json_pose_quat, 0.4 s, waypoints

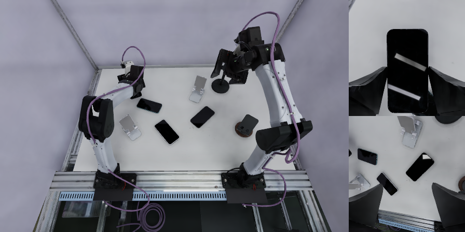R 383 -195 298, 55 24 -80, -10 -93 -35, 90. L 511 271 104, 71 43 -55, 46 -88 -10, 70. Camera -127 5 847, 50 2 -87, 0 -100 -2
{"right": {"position": [0.383, -0.195, 0.298], "rotation": [0.158, -0.943, 0.097, -0.278], "gripper": 0.090}, "left": {"position": [0.511, 0.271, 0.104], "rotation": [0.156, -0.861, -0.184, -0.448], "gripper": 0.070}}

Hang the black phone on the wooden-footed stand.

{"right": {"position": [0.395, -0.185, 0.296], "rotation": [0.132, -0.947, 0.103, -0.273]}, "left": {"position": [0.501, 0.212, 0.151], "rotation": [0.137, -0.819, -0.111, -0.545], "gripper": 0.029}}
